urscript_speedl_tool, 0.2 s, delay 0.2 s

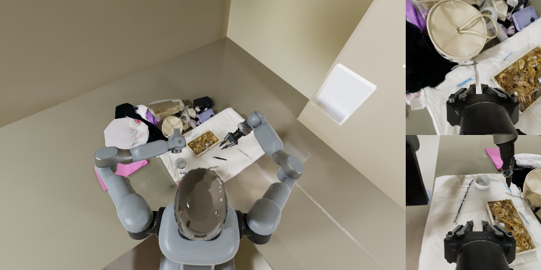R 144 1175 682, -64 73 -21, -44 -13 89, 21. L -131 1238 732, -3 88 47, 100 0 6, 14. Camera 1297, 2 83 55, 100 -2 0

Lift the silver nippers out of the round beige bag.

speedl(in_tool([0.000, 0.000, 0.000, 0.00, 0.00, 0.00]), a=5) # right
rq_move(204) # right
speedl(in_tool([0.001, 0.003, 0.108, -0.03, 0.00, 0.03]), a=5) # left
rq_move(219) # left
